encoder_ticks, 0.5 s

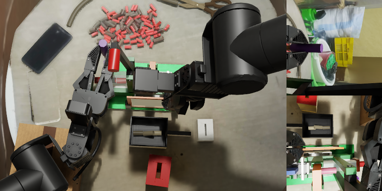R joints -118 -33 142 -124 -96 32 -7, 335 -96 131, 6 24 -97, 97 -24 0, 4. L joints -32 42 -86 -98 38 -24 42, 472 29 163, 91 -41 -7, -41 -91 0, 18. Camera 176 -3 1005, 20 -4 -98, -20 -98 0
704,1677,3667,636,959,2408,1970,4,1682,2523,1069,936,2481,1778,2531,18

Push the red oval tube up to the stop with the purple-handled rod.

704,1677,3667,636,959,2408,1970,0,1662,2589,1111,773,2507,1880,2557,0
